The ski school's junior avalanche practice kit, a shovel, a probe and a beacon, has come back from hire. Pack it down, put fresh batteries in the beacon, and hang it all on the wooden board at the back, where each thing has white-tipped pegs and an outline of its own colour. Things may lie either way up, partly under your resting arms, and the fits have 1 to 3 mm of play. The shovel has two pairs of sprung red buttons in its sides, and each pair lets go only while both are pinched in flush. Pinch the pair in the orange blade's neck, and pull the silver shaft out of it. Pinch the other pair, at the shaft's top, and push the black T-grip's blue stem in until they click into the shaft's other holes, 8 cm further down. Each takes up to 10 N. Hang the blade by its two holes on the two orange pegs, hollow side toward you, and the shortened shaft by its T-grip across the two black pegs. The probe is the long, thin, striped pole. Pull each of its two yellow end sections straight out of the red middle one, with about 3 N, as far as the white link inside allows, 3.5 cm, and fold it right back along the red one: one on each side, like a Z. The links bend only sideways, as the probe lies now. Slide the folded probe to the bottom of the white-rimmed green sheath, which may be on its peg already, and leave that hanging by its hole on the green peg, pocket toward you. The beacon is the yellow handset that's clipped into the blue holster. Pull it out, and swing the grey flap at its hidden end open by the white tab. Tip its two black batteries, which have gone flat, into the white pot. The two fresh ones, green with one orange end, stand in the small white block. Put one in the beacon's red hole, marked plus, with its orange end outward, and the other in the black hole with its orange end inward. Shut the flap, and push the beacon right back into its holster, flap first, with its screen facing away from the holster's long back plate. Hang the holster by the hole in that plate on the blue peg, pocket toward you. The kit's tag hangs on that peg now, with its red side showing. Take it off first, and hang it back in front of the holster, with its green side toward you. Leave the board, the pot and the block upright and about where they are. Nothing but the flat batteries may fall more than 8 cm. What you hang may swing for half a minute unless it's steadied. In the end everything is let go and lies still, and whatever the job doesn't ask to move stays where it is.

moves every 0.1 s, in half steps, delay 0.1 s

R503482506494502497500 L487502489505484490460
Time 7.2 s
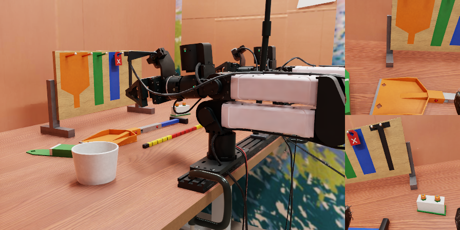C511 R544527578412504548547521586098 L481530480422509562562492578097

R505466513488502497500 L474502477512466481460
R513428527480510494500 L469502487517456466478
R520388538478514496500 L468490497524450458500
R517396534486514501500 L470476515529452455500
R510422523496510504500 L471466527533452453500
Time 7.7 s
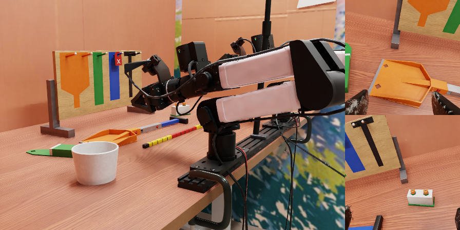C511 R548518584418518555558526577098 L480537483419531550545479587056

R503458506 L474466540535454449500
R502470504 L477468548533456447500
R502470502 L479472554532456445500
R502470502501500506500 L478474558532458445500
R502468502501500506500 L478476560530458445500
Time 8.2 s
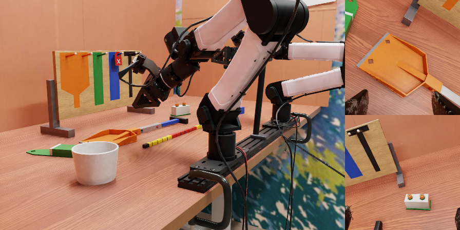C511 R548517585419519555559527576098 L478540491428562531510465593056

R500470500501500506500 L484480565530460443500
R498476500 L483480571528460442500
R500488500 L481484568526460442500
R500494500 L481488568526460442500
R500494500 L483490569524460440500
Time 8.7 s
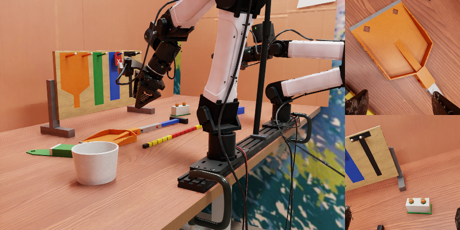C511 R548513585419517555558528576098 L476542501452586518472466590056

L483490569522460440500
L483490571522460440500
L483490571522460440500
L483490571520460440500
L481492568518460441500
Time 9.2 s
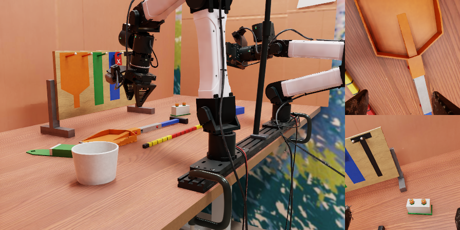C511 R548513585419517555558528576098 L474544511488598513439482577056

L480494564516460443500
L479512552512466457500
L480528544509474469500
L487532531506486482500
L489530525505494494500
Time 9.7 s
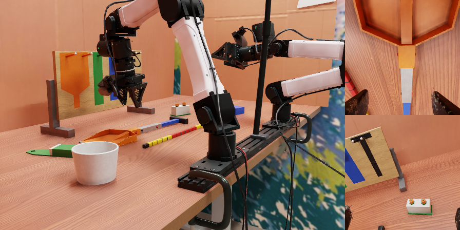C511 R548513585419517555558528576098 L471549518513598514423501564056

L488514517
L491506511
L497506506
L497506506
L497506506
L497506506
L498506504
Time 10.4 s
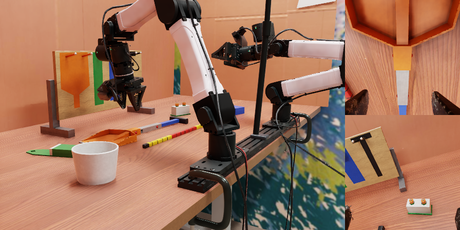C511 R548513585419517555558528576098 L470551520512598516423499563056

L500506502
hold
hold
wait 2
L500514500
L500526502498498500500
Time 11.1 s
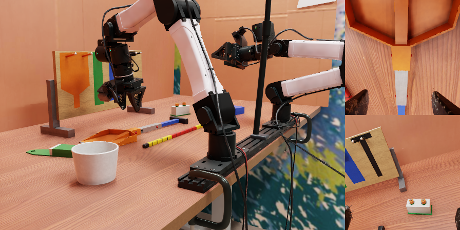C511 R548513585419517555558528576098 L470551520512598517422498563056

L504552500
L508572501
L512576499
L514570499494498497500
L512554501
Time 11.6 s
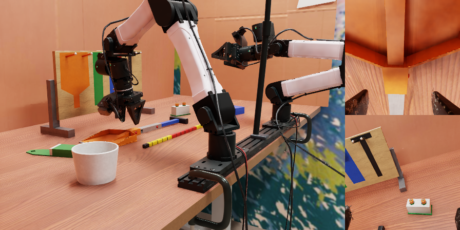C511 R548513585419517555558528576098 L469565521512598517421499561056

L512542503
L510530501
L508524501
L508516501
L506510499
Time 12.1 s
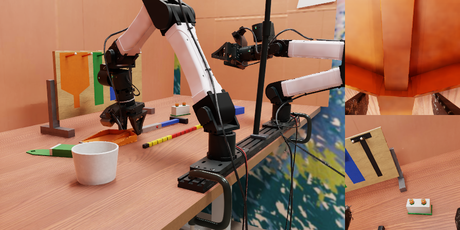C511 R548513585419517555558528576098 L471571522512598517420500560056

L506506499
L504504498
L504502498
L504502498
L502502498500502502460
L500502498500502502460
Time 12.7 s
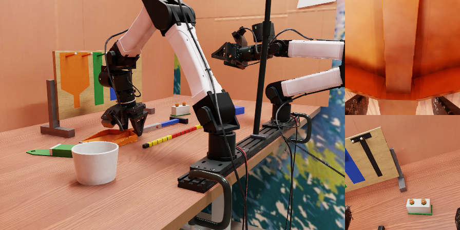C511 R548513585419517555558528576098 L471572522512598517421499561034

L502500496498502500467
L503500494498502500475
L500500496498502500475
L500500498500502500475
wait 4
R505502509489514507460 L500486496
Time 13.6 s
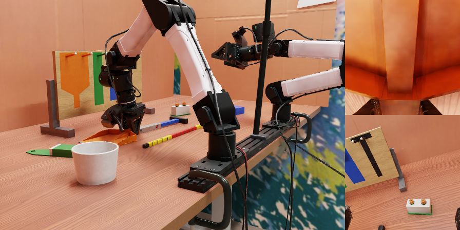C511 R548513585419517555558528576098 L471572522512598517421499561027

R510504517479528514460 L501470494498500500490
R500506504464534523474 L500438496499498506490
R489508493453536529492 L494408501503494510490
R475510473444532537500 L483390514519490532490
R467512467438532540500 L473378531535486554490
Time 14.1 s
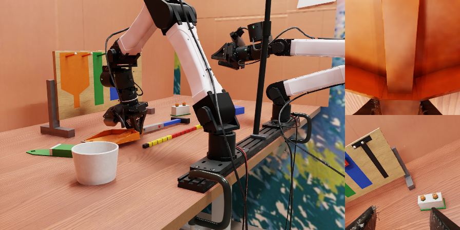C511 R543514580420521556558549565051 L474568519513598512421503562027

R456512453432528541500 L481378530544486567490
R447508447427526545500 L492390519544484565490
R444506438425522545500 L497402512542484562490
R442508432425520545500 L497404510542484562490
R441506430423518543500 L495400512544484563490
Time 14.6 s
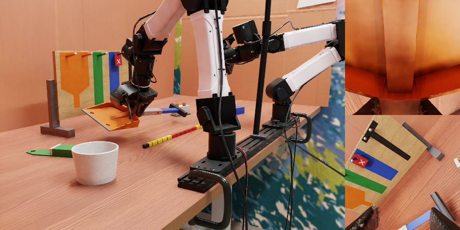C511 R528518563417528548546582533051 L474553523470587539430452553027

R439508428424516541500 L495396510546484563490
R439510426428512535500 L495394508546484563490
R437514421433508530500 L497394508544484563490
R435516441450506521500 L503400508544486559490
R434518459464502515500 L505402509545490557490
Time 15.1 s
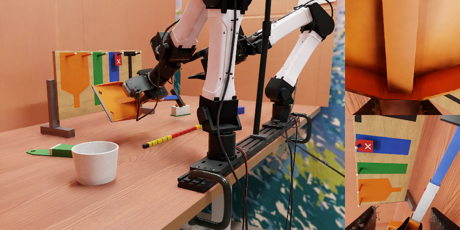C511 R513523547413531538531595493051 L476541527439553559456416532027

R447514489483504508500 L507418509536494540490
R461514506496502504500 L507432509530498525490
R481506512 L501440508523498514490
R493502507 L497442508519498510490
L495446508517496508490
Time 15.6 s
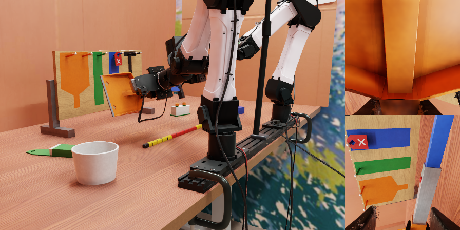C511 R505525546413531538527595486051 L479537528433537564470407522027

L495444508517496508490
L495444510518498506490
L495446510518498506490
L495448510518498506490
L495458508514498503490
